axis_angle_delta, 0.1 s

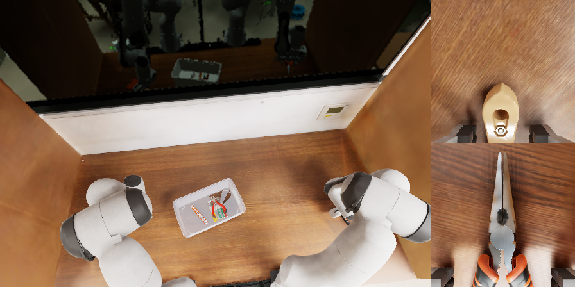R 287 -598 12, 0 1 -100, 22 -97 -1, 77. L 405 439 15, -15 21 -97, -80 -60 0, 43. Camera 65 49 1203, 50 -3 -87, -10 -99 -2

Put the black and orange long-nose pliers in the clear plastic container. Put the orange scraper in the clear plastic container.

right position: 0.0 0.0 0.1; rotation: 0.00 -0.99 0.17 0.3; gripper: 3.6
left position: 0.0 0.0 0.0; rotation: 0.18 0.78 -0.60 0.1; gripper: 0.0
